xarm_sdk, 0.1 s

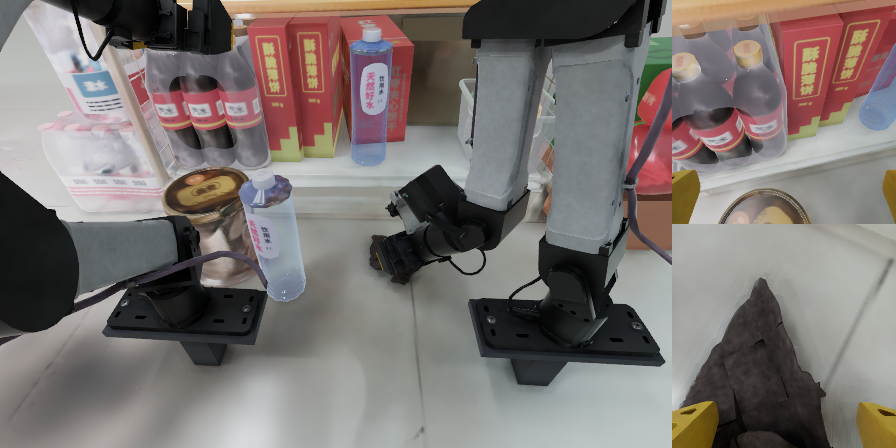R 204 -75 -75, 55 30 -78, 49 -87 1, 70. L 235 246 295, 85 -18 -50, -21 -98 0, 93. Camera -264 5 410, 74 8 -67, 8 -100 -4
right.set_servo_cartesian([203.5, -74.9, -75.0, 179.4, -38.4, 29.5])
right.set_gripper_position(629)
left.set_servo_cartesian([235.3, 246.0, 295.3, -179.6, -60.0, -12.2])
left.set_gripper_position(843)

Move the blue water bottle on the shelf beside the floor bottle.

right.set_servo_cartesian([204.8, -73.9, -69.3, 179.8, -39.4, 29.2])
right.set_gripper_position(646)
left.set_servo_cartesian([235.2, 245.9, 295.3, -179.6, -60.0, -12.2])
left.set_gripper_position(848)
